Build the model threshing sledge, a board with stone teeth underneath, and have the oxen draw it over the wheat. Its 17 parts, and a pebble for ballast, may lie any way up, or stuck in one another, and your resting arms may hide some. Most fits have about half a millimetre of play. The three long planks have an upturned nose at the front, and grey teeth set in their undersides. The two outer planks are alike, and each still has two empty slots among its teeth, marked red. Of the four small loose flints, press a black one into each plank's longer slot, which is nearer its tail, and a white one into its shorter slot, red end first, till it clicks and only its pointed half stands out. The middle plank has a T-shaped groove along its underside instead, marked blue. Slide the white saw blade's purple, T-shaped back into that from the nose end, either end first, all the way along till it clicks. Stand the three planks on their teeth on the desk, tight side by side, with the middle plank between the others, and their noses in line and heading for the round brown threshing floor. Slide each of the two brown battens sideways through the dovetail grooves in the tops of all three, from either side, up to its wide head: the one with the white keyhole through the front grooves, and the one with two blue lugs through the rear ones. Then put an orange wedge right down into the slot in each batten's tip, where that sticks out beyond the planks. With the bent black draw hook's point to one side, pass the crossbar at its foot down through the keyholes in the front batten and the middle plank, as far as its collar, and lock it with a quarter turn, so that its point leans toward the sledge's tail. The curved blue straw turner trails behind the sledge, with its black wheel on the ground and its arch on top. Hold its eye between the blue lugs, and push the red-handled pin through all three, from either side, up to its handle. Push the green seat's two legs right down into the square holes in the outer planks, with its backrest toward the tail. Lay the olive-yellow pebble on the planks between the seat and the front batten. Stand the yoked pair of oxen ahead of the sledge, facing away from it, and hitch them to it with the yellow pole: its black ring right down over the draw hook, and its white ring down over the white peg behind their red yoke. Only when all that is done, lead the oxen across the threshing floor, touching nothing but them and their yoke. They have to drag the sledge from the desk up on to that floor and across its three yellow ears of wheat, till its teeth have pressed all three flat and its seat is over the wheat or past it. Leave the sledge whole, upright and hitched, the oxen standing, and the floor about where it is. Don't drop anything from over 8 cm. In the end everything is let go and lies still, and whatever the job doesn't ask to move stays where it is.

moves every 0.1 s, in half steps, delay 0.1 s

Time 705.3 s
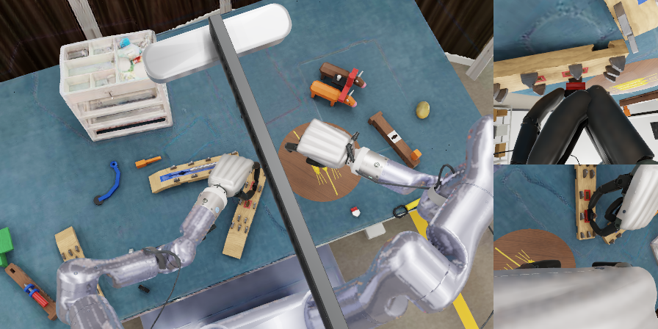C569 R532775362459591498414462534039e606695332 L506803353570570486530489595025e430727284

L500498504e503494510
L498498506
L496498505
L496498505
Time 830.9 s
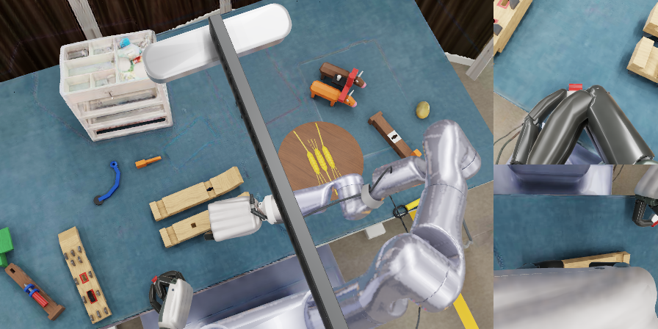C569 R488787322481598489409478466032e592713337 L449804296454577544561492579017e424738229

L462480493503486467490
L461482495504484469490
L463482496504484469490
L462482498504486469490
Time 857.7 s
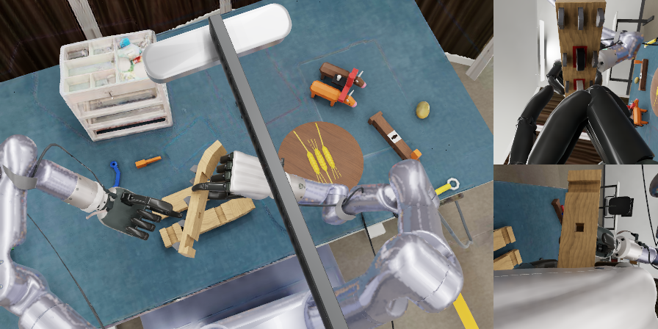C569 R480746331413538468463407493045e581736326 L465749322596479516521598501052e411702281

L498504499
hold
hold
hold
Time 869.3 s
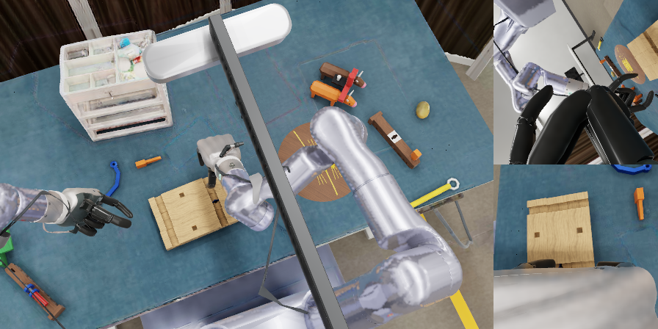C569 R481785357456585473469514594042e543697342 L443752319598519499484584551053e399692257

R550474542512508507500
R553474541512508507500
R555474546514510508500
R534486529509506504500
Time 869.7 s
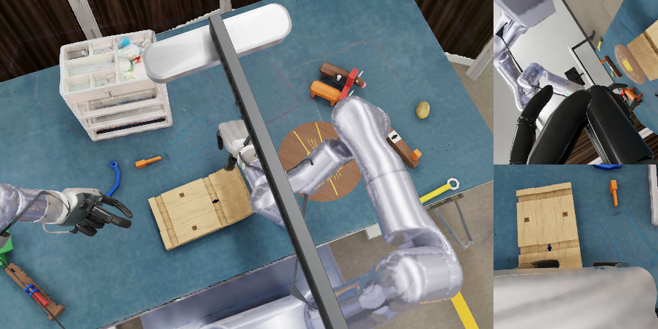C569 R491780366449584483475504597042e552696345 L443752319598519499484584551053e399692257

R538488524509506504500
R552484527510510508500
R569484538512514507500
R540490523507508503500
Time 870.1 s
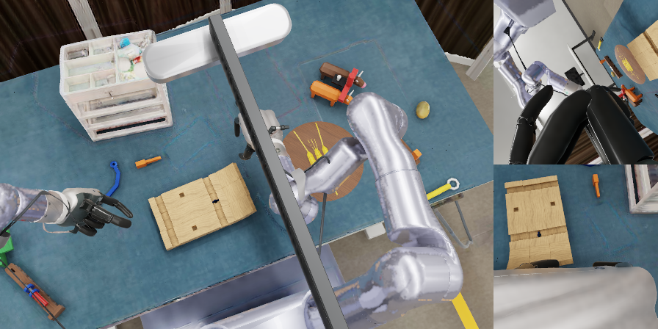C569 R501776372444583493482496598042e558696346 L443752319598519499484584551053e399692257

R542498515507510505500
R556498516507516509500
R574502519508520507500
R543500511505510504500
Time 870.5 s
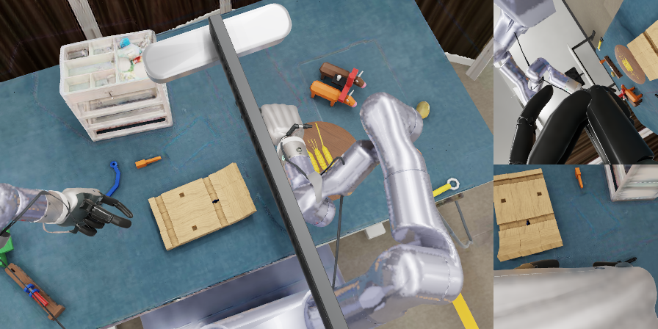C569 R512775375439580503493490599042e565699346 L443752319598519499484584551053e399692257

R545506505503512503500
R559508504505516509500
R575512506505520509500
R544508503502512505500
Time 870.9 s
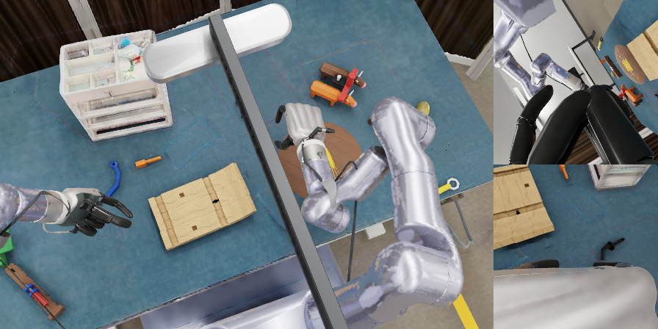C569 R523776377436576513504487599042e571703345 L443752319598519499484584551053e399692257

R544508503503514503500
R558510502505518509500
R573516501503520508500e548536483
R545510501502512505500
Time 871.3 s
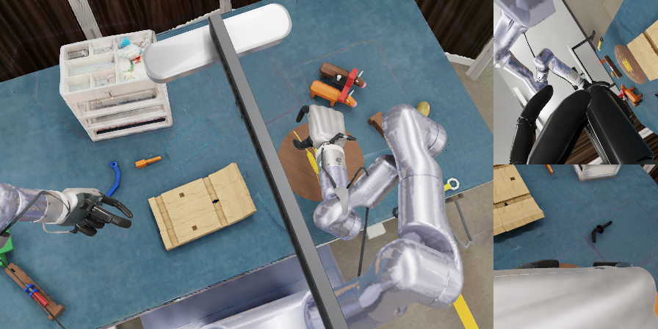C569 R535778378435573522516485597042e577708343 L443752319598519499484584551053e399692257

R545508501504514506500
R557510503505518509500
R574514504503522508500
R544508503502512505500
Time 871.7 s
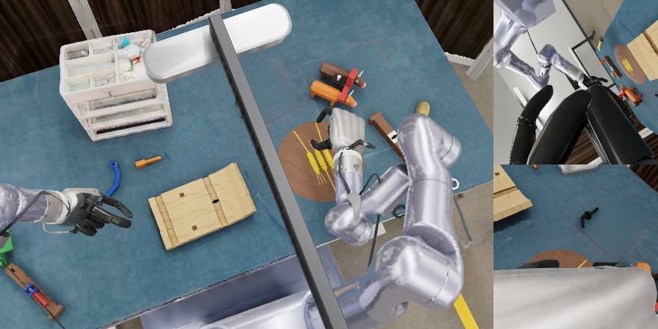C569 R546780379434568533530484594042e584712340 L443752319598519499484584551053e399692257

R544508503502512505500
R560508507505518509500
R576514504506522507500e549520470
R547508502503512503500e536514476
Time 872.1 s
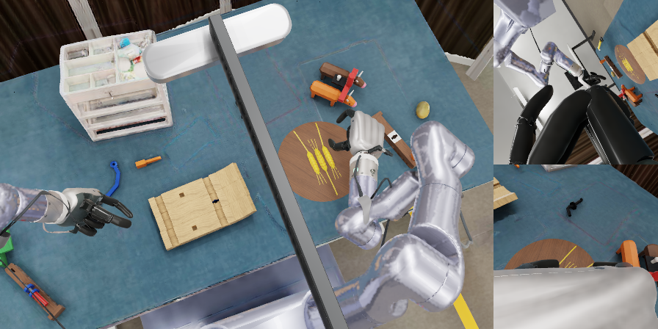C569 R558781380435564542541482589042e591714337 L443752319598519499484584551053e399692257

R545508501502512505500
R556508505504518510500
R573510506505522509500
R543506504502512505500
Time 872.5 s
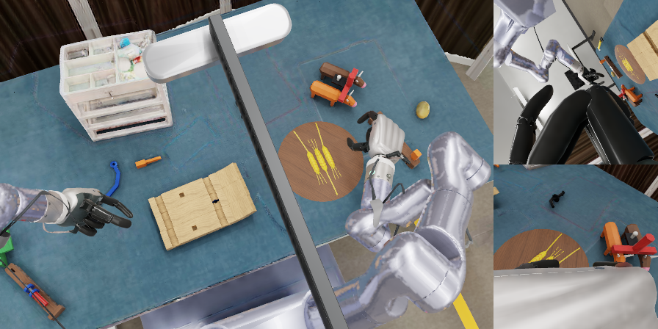C569 R569783380438559552553483583042e598717332 L443752319598519499484584551053e399692257

R543508504502512505500
R558510506505518509500e533508470
R574512504505522509500e538508465
R542506502503514508500
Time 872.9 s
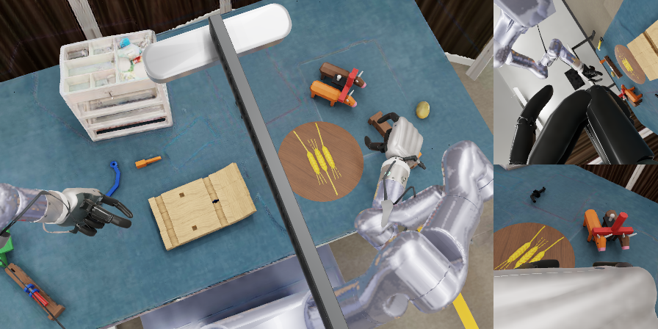C569 R580784381441554561563484576042e603717327 L443752319598519499484584551053e399692257

R543510496500512504500
R557516493501516509500
R574518489501520509500
R544512492500512504500
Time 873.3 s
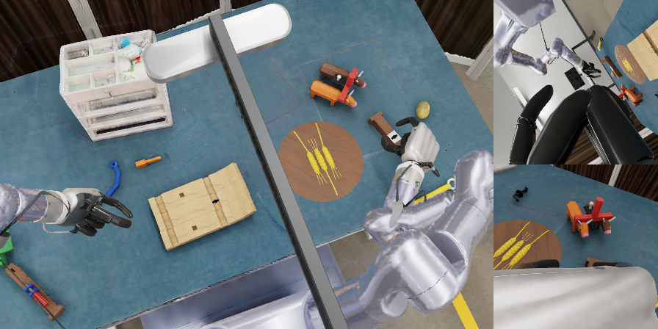C569 R591787380445550567572487568042e608718323 L443752319598519499484584551053e399692257

R538516481496508505500
R545524468494510509500
R553526463493512508500
R534518475496508505500
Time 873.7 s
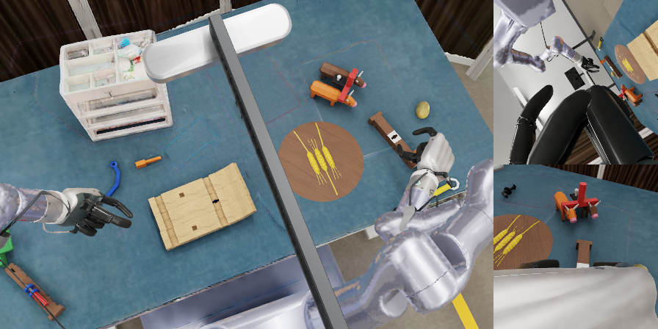C569 R600790375448549570578493563042e612717319 L443752319598519499484584551053e399692257

R526514478497506503500
R524516477496504505500
R523518475494504504500
R518512481
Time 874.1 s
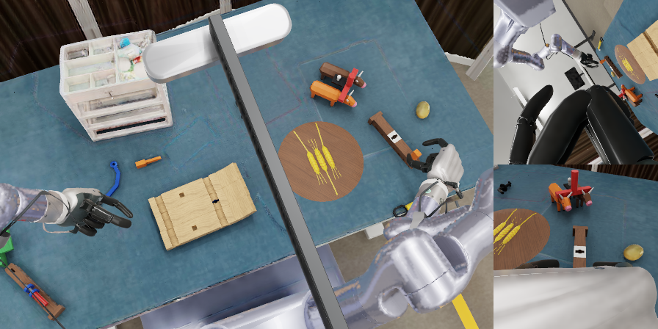C569 R605793371450549571580496560042e615716316 L443752319598519499484584551053e399692257

R515510484497502503500
R513508488
R511508489497502501500
R509508488
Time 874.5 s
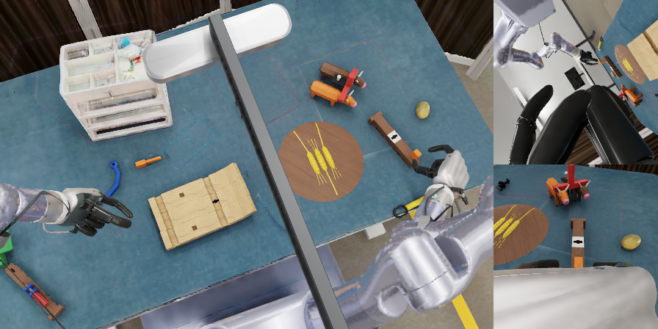C569 R607795368450550571581498559042e616716314 L443752319598519499484584551053e399692257

R511508489499502502500
R511508489499502504500
R505506493
R503502497
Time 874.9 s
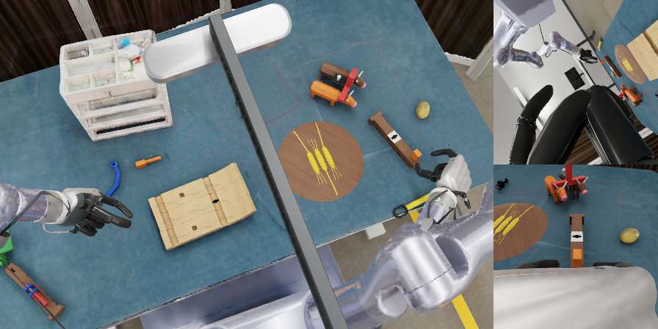C569 R609796367450549571582500557042e617715313 L443752319598519499484584551053e399692257

hold
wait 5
R492508510
R486514518
R481516520
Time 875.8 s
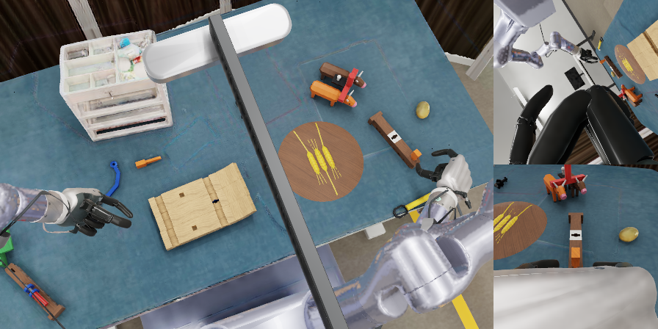C569 R609797368450550571582500558042e616716313 L443752319598519499484584551053e399692257

R487512516
R488510513
R489508511
R489508511
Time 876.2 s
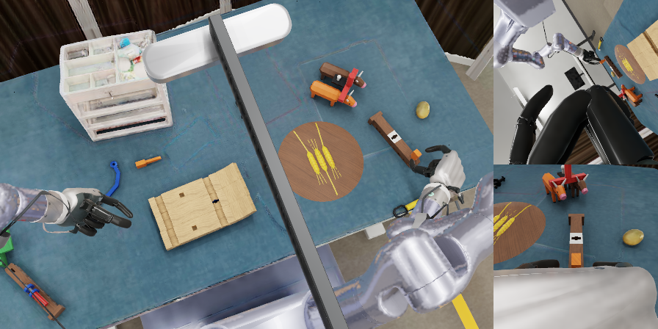C569 R606799371450550571582500558042e614718315 L443752319598519499484584551053e399692257

R495506507
R497504501
hold
R497502503498502499476
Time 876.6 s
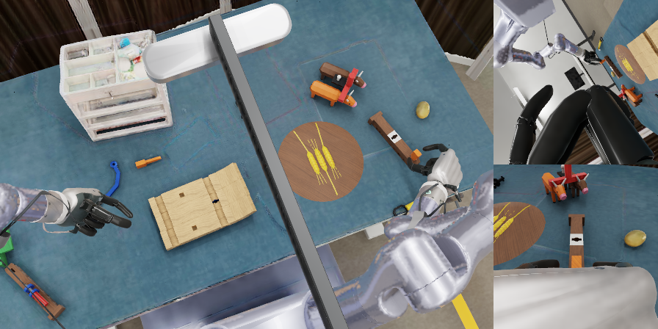C569 R606799372450550571582500558042e614719315 L443752319598519499484584551053e399692257

R496504505498502499476
R493504506500500500484
R497504503500500500493
R497502501500500500491
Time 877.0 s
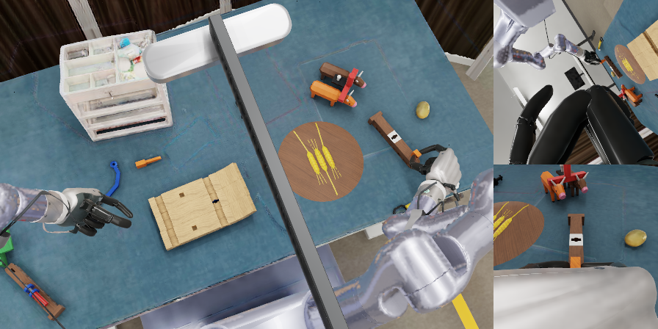C569 R606800372451550571582500557011e613719316 L443752319598519499484584551053e399692257

R498500499500500500493
R498500499500500500493
R498500499500500500493
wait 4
R498496499
R500490500
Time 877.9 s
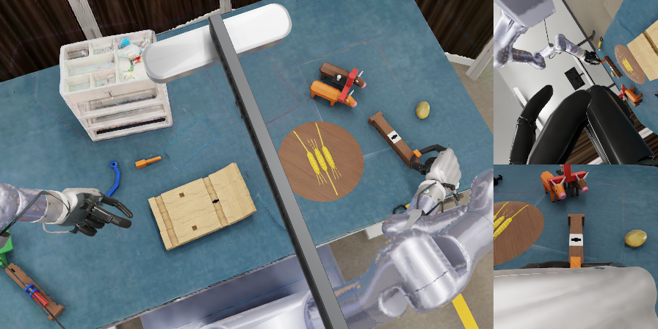C569 R605800372450550571582500557011e613719316 L443752319598519499484584551053e399692257

R502486501
R504482501
R504478501
R506474502
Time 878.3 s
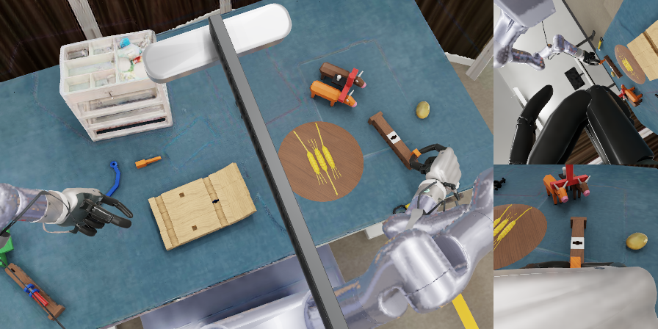C569 R605797372450550571582500558011e614717316 L443752319598519499484584551053e399692257

R505472504
R503472503
R503482503
R504492501
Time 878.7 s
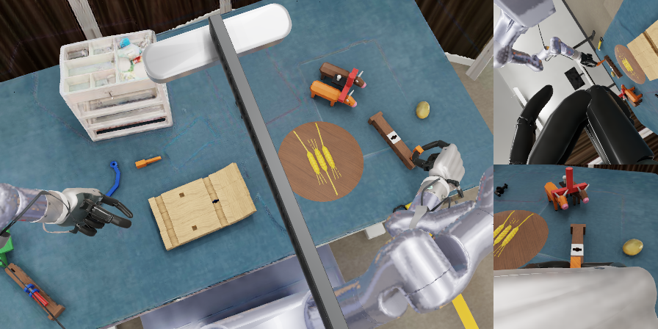C569 R605792372450550571582500558011e615714317 L443752319598519499484584551053e399692257

hold
hold
R504498501
R504498501
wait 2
R501484503501490492493
R499470504503480482493
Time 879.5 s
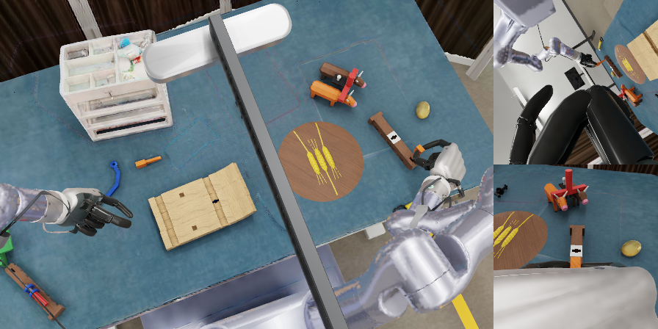C569 R605791372450551570580499559011e615712317 L443752319598519499484584551053e399692257

R496472505503474477493
R491482505501472477493
R494488504501470475493
R496490505503470475493
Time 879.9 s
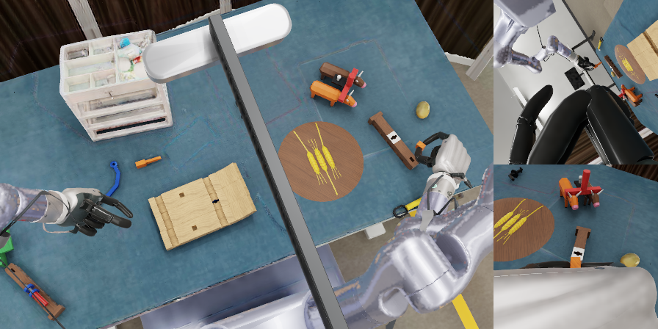C569 R604787373446560560566485574011e616710318 L443752319598519499484584551053e399692257

R497492503503472475493
R494492504503472475493
R493494501501470475493
R493496501501470475493
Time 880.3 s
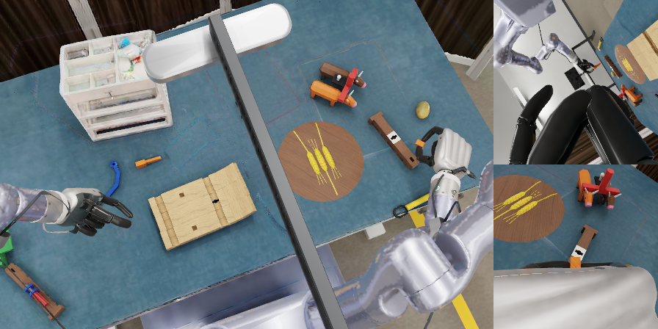C569 R603786373447569549545474585011e615709319 L443752319598519499484584551053e399692257

R495498502503472475493
R494498500503472475493
R492502499501472475493
R492504499501472475493
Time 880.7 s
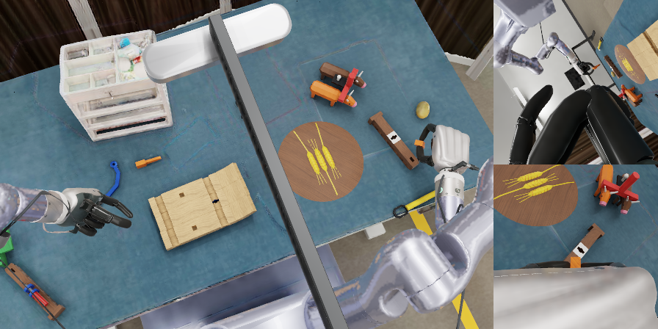C569 R603785373451578540522466592011e614708320 L443752319598519499484584551053e399692257

R492506499501472475493
R491510496501472475493
R491512494501470475493
R491512494501472475493
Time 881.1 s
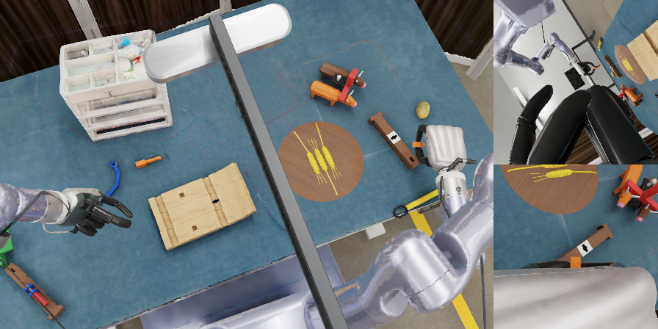C569 R602787373460586532496463593011e613709322 L443752319598519499484584551053e399692257

R491514494503472475493
R490514494503472475493
R490516492501472475493
R490514494501472475493
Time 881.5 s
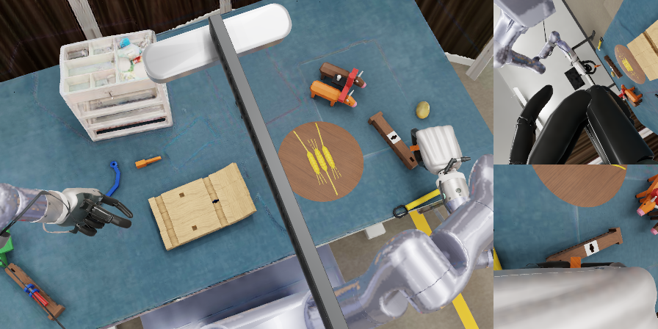C569 R601789372471592527471464589011e612711322 L443752319598519499484584551053e399692257

R490516494501472475493
R490516494501472475493
R488516493501472475493
R487518490503472475493
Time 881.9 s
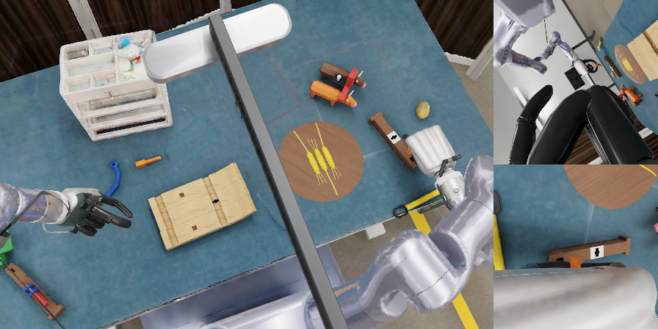C569 R599792371484596525448471580011e611712323 L443752319598519499484584551053e399692257

R485518490505472476493e500512496
R484518487506472479493
R482520486506472479493
R481520484507470477493
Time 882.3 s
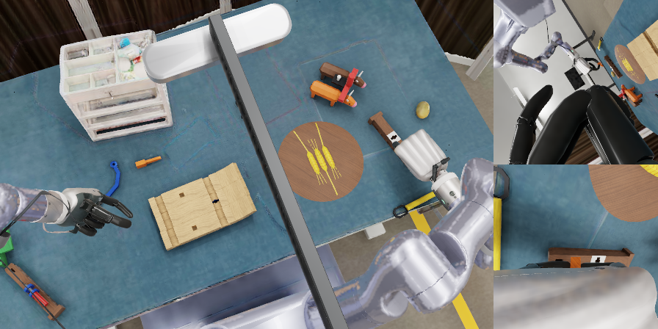C569 R597795369496596528428478566011e610714323 L443752319598519499484584551053e399692257

R476518484510470480493
R473518483512470481493
R471518480511470483493
R471518480511470483493
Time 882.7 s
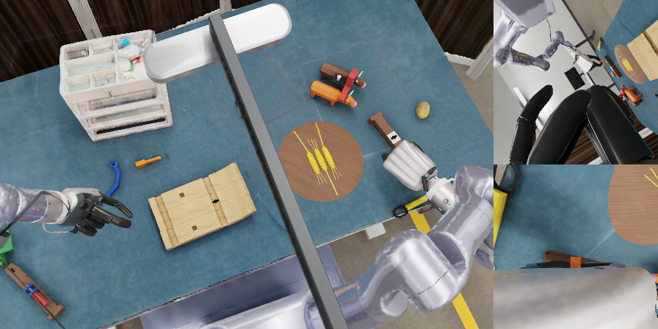C569 R592799367504593537413485547011e608718322 L443752319598519499484584551053e399692257

R472518478512470481493
R470520477511470483493
R473522481510472485493
R479524483509478488493
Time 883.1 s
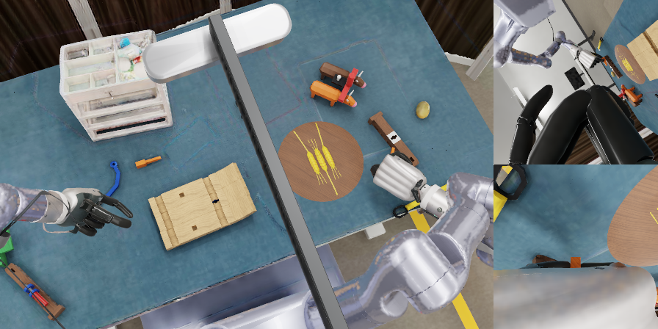C569 R587802363507588547404494527011e607723321 L443752319598519499484584551053e399692257

R484522485506484491493
R491522490502492494493
R498520495
R499518497
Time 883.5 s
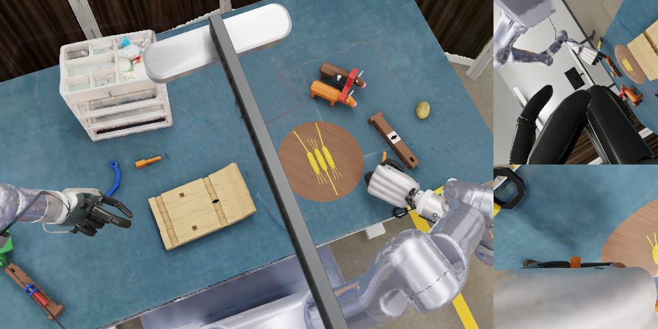C569 R585806362507586550402497519011e606726319 L443752319598519499484584551053e399692257

R499516497
R498516499
R500518500
R500512500
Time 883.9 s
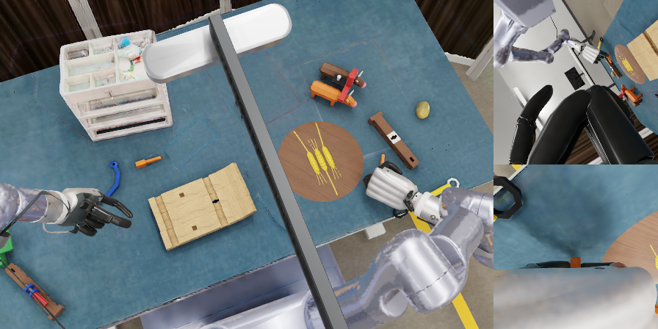C569 R585809362507586550402497519011e605729317 L443752319598519499484584551053e399692257

R501506498
hold
hold
hold
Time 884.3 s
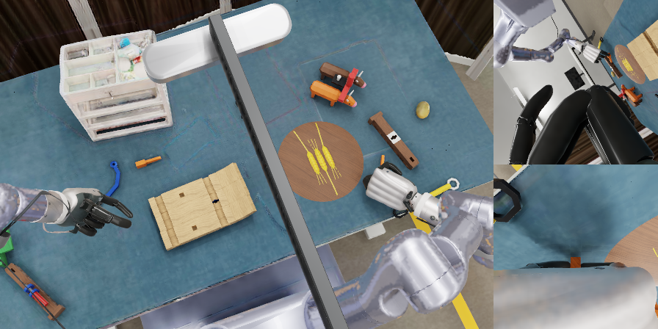C569 R585809361507586550402497519011e605730315 L443752319598519499484584551054e399692257

R498512499
R500520500
R501516498500502500514
R501506498
R501502498500500500512
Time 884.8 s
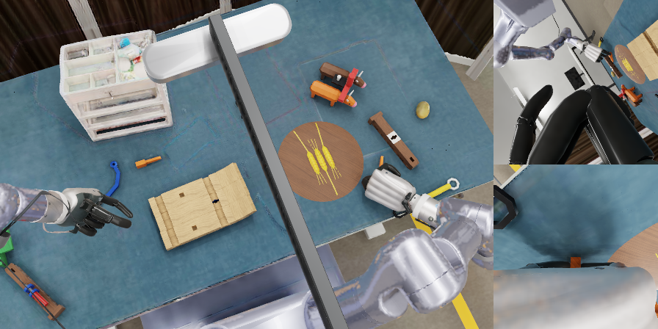C569 R585812362508586550402497520014e605732313 L443752319598519499484584551054e399692257

R501500498500500500506
R499498497500500500512
R499496497500500500512
R500496500500498500507
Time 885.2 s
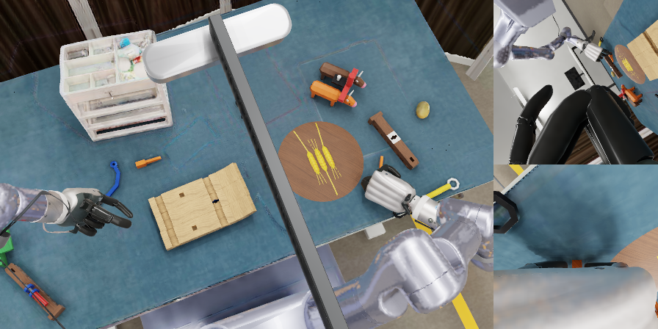C569 R585812361508586550402497520024e605732313 L443752319598519499484584551054e399692257

hold
R498490495
R496480488
R497474486
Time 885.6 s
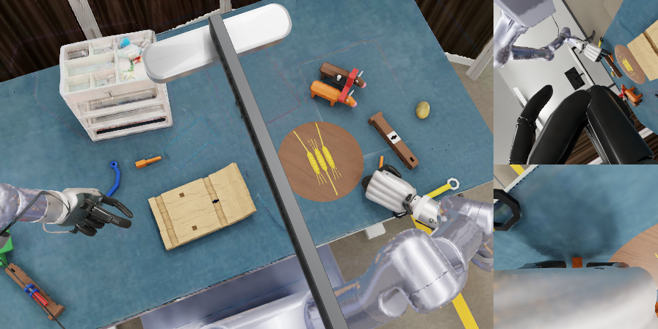C569 R585810360508586550402497520024e605730315 L443752319598519499484584551054e399692257

R497474486
R497486490
R499494497
hold
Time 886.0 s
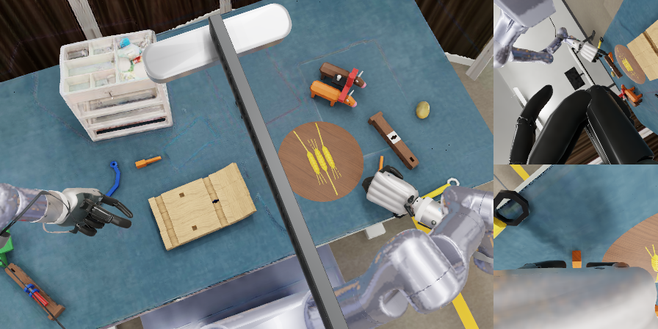C569 R584807358508586550402497520024e606727318 L443752319598519499484584551054e399692257

hold
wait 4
R501498503499506504523
R502496505497512507523
R506490511495522513512
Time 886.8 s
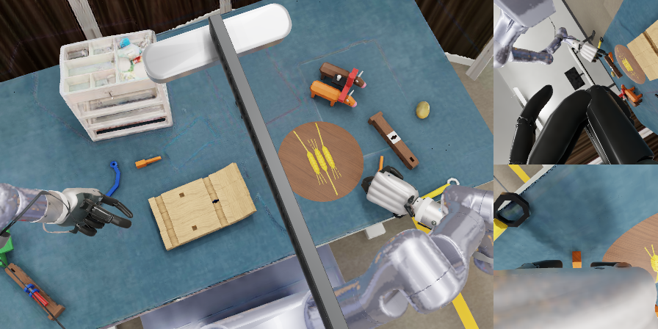C569 R584807358507587548403495523043e606727318 L443752319598519499484584551054e399692257

R509488514491530516505
R510486517493534519500
R510486517493534519500
R510488517492532520500
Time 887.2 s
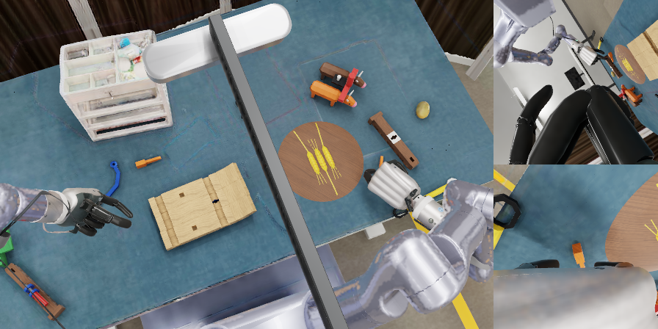C569 R586804361506591541412485545044e606725319 L443752319598519499484584551054e399692257

R510488519492532520500
R510490517491534518500
R511492515491534518500
R511492515491532518500
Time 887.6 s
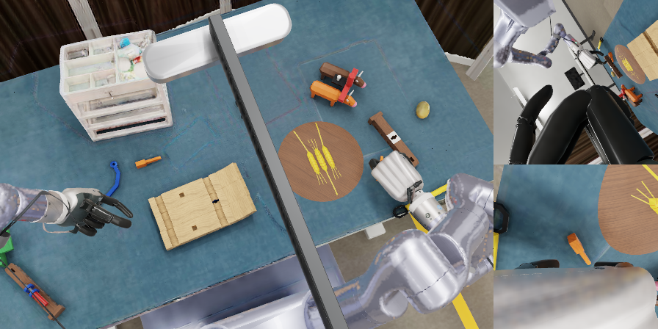C569 R588802364501594534428477565044e607723320 L443752319598519499484584551054e399692257

R511492515491532518500
R510492517493534519500
R510494517493534519500
R511496515491532518500
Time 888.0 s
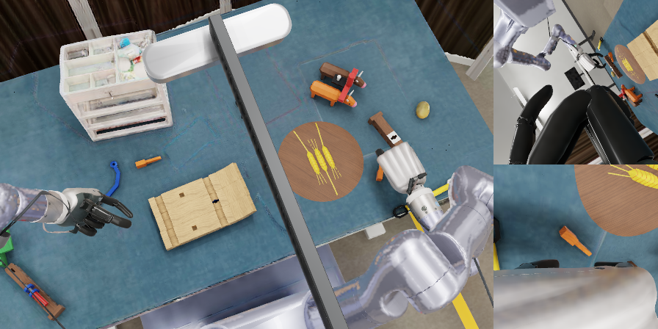C569 R590800366495596528449474582044e608720322 L443752319598519499484584551054e399692257

R511496515491532518500
R509496514490534520500
R509498514490534520500
R511498515491532518500
